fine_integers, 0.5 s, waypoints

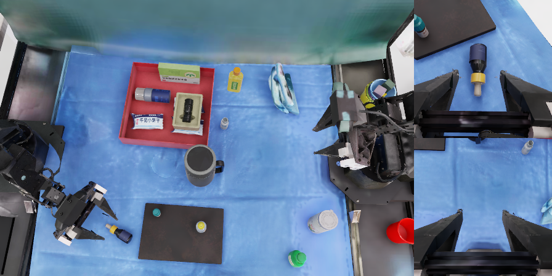R -5 -269 244, 0 57 -82, 100 1 1, 46. L -181 218 47, -37 -70 -61, -88 47 -1, 49. Camera -272 -29 942, 35 0 -94, 3 -100 1
-537,-26910,24384,-18703,-18913,-5898,4621,-18147,21762,4661,11738,-19709,5909,4936

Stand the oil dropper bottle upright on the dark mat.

-536,-26912,24379,-18711,-18922,-5875,4682,-19859,18477,1906,11697,-19679,5833,5036
